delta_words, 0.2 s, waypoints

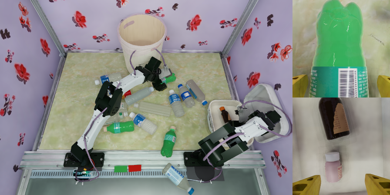R 473 858 307, 5 94 34, 100 -3 -4, 51. L 107 908 635, 54 78 32, 37 12 -92, 80. Camera 946, 1 87 49, 100 -1 0

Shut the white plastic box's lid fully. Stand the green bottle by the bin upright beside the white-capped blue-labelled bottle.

R right 26 up 48 away 37 cw 16 tipright 5 close 1 L right 8 down 7 away 9 tipaway 2 ccw 1 tipright 1 open 1
